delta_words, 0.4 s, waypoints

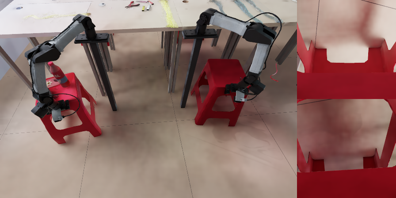R 589 899 770, -4 96 28, -100 -6 6, 98. L -628 905 651, -14 93 35, -94 -1 -33, 98. Camera 550, -2 78 63, 100 2 0

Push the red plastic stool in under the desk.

R right 33 up 14 away 48 tipaway 3 tipright 2 L left 29 up 17 away 78 tipaway 13 ccw 2 tipleft 2 open 1
